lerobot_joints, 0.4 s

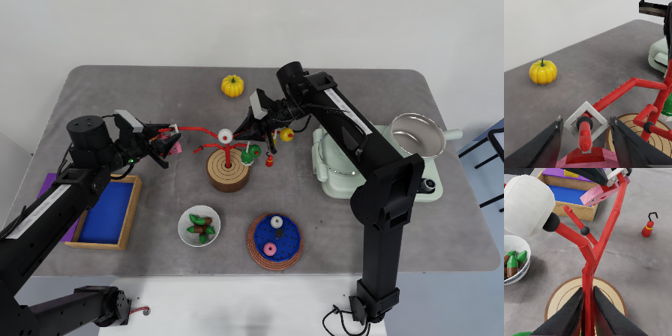R joints 22 123 117 -64 -57 -68, 389 12 203, -16 82 -55, 98 19 0, 8. L joints -2 77 46 7 40 15, 388 179 215, 68 -65 -33, -69 -73 2, 35. Camera 0 6 770, 46 -4 -89, -1 -100 4
{"right_j1.pos": 21.6, "right_j2.pos": 122.7, "right_j3.pos": 116.8, "right_j4.pos": -63.5, "right_j5.pos": -56.7, "right_j6.pos": -68.0, "right_grip.pos": 8, "left_j1.pos": -2.2, "left_j2.pos": 77.0, "left_j3.pos": 46.4, "left_j4.pos": 6.8, "left_j5.pos": 40.4, "left_j6.pos": 15.2, "left_grip.pos": 38}

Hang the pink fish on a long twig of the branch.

{"right_j1.pos": 21.8, "right_j2.pos": 123.8, "right_j3.pos": 116.6, "right_j4.pos": -64.1, "right_j5.pos": -53.8, "right_j6.pos": -68.3, "right_grip.pos": 0, "left_j1.pos": -2.3, "left_j2.pos": 77.3, "left_j3.pos": 46.2, "left_j4.pos": 7.1, "left_j5.pos": 39.7, "left_j6.pos": 14.9, "left_grip.pos": 26}
